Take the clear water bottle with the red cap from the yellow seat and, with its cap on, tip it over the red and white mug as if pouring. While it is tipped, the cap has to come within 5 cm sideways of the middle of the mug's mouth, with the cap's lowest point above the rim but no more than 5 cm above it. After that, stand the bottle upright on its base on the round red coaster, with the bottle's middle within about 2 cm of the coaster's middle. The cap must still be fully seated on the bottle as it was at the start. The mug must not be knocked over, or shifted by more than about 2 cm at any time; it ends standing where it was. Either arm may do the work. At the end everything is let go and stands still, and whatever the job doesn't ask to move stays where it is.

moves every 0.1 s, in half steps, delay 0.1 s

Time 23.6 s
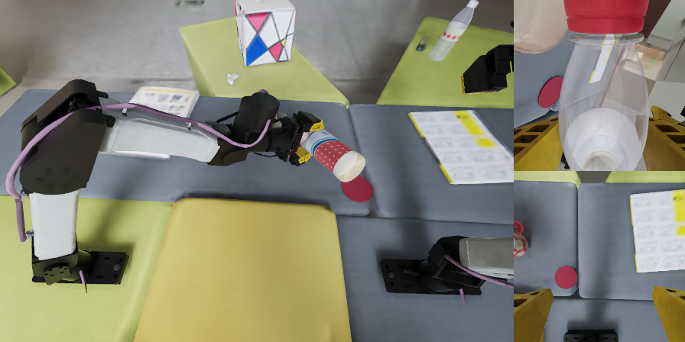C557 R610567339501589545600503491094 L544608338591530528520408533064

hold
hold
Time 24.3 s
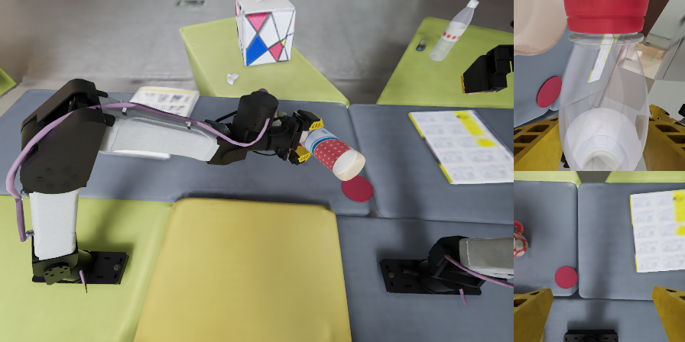C557 R610567339501589545600503491094 L544608338592529527520407530064

L504460502547500523490
L512446499553502523490
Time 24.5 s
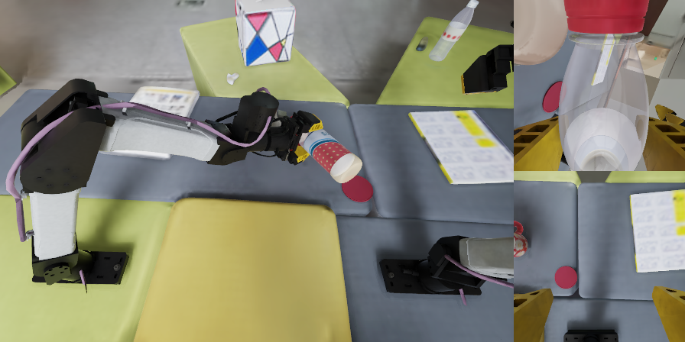C557 R610567339501589545600503491094 L543610339590533530527406523064

L519430495558504521490
L526424492561506520490
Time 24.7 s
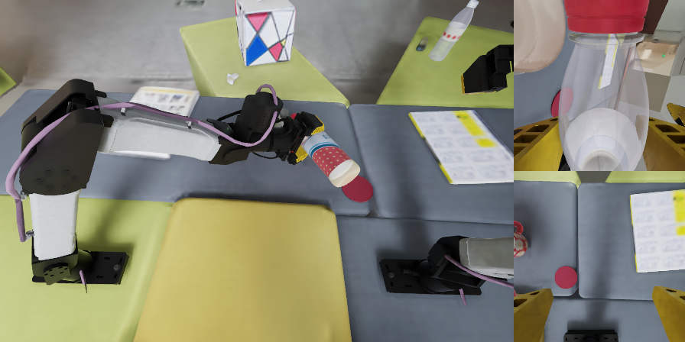C557 R610567339501589545600503491094 L544609339588534532532406511064

L526426492561508520490
L528434491560510522490
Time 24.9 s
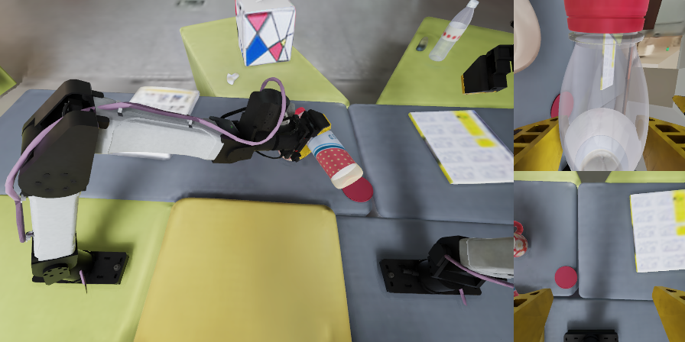C557 R610567339501589545600503491094 L546606338588533533536407497064

L533442490560510522490
L537454490559510524490
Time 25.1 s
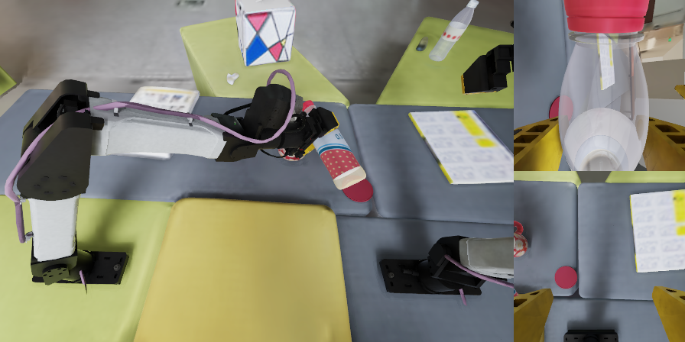C557 R610567339501589545600503491094 L549601338588532534539409483064

L540470489558510523490
L541488486557512525490
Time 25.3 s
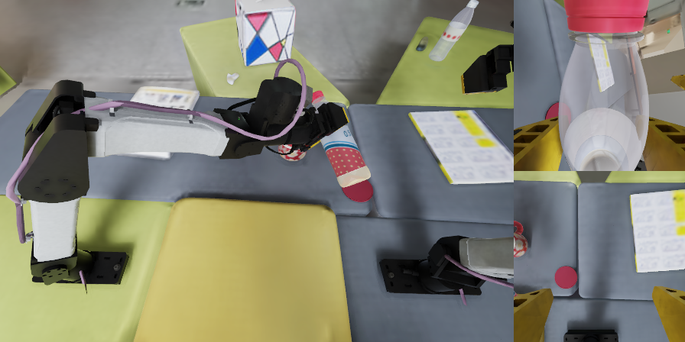C557 R610567339501589545600503491094 L552597337589529535540414470064

L541500486556512527490
L544498484557512525490
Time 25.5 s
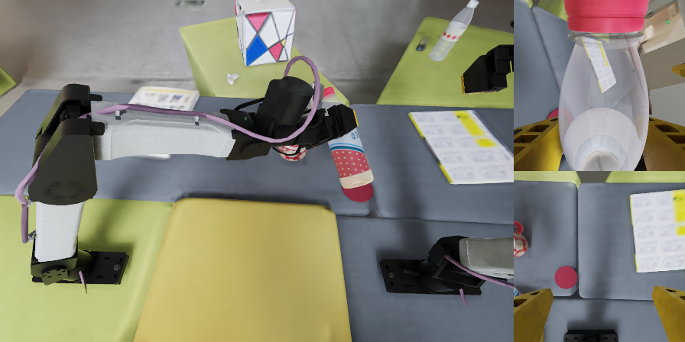C557 R610567339501589545600503491094 L555598336589529535543420458064

L546488485558514521490
L549480484560514518490
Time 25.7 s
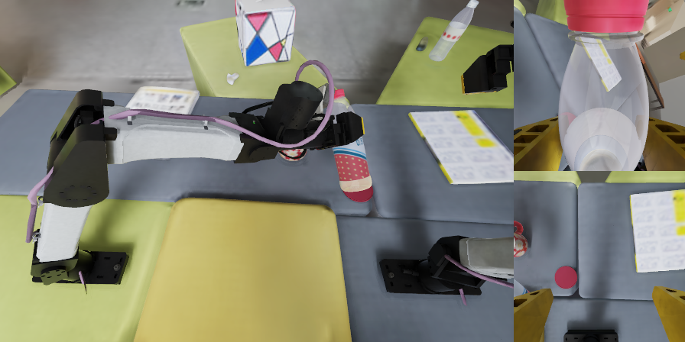C557 R610567339501589545600503491094 L559599335589529535545429446064

L549478484561514516490
L549480484561514516490
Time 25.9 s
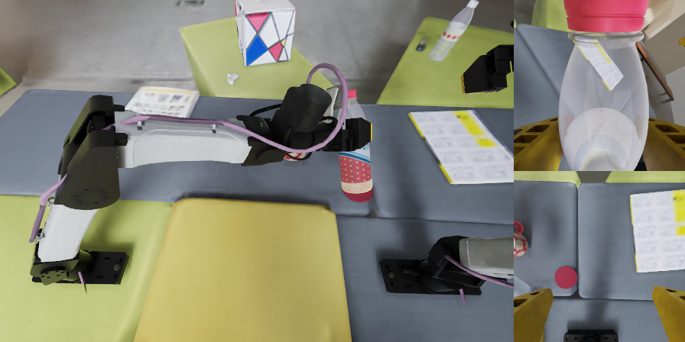C557 R610567339501589545600503491094 L562598335590527534544438435064

L547484483562514514490
L545488483560514513490
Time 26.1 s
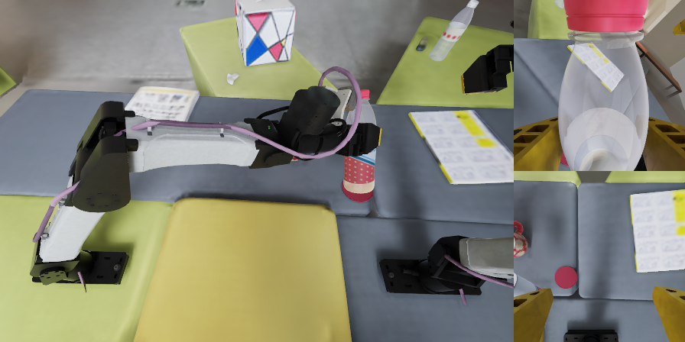C557 R610567339501589545600503491094 L566598334591525533542448425064

L544488484561512511490
L544490484562512508490
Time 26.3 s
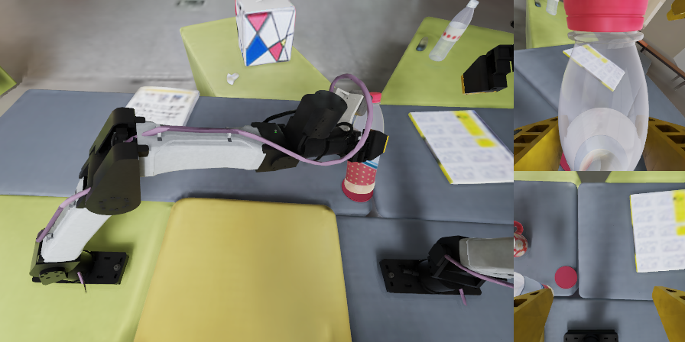C557 R610567339501589545600503491094 L569599333592524532540459418064

L544488484564512504490
L544496484565512502490
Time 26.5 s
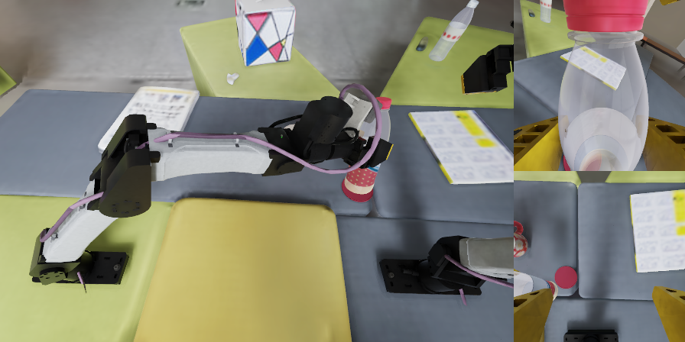C557 R610567339501589545600503491094 L572601332592522531537472411064

L546498485564512500490
L533488489549508498490
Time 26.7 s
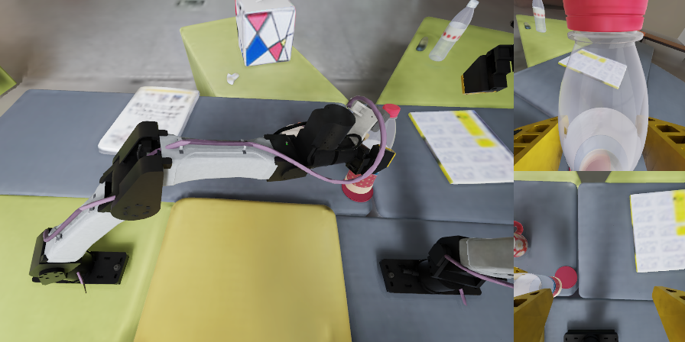C557 R610567339501589545600503491094 L575604332593520530533484407064

L526488490537506495490
L521484492529504493490
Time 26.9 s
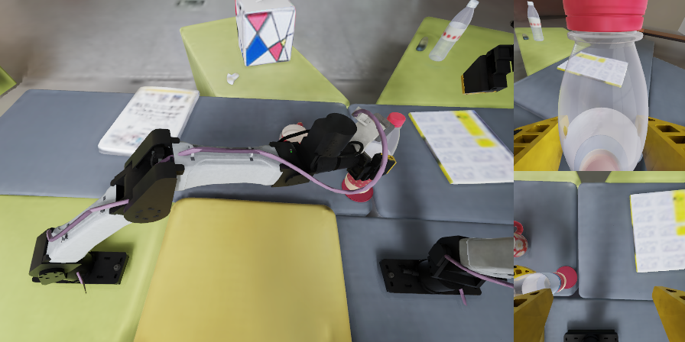C557 R610567339501589545600503491094 L577607332594519530531493405064

L521480492525504489490
L520482489520504489490
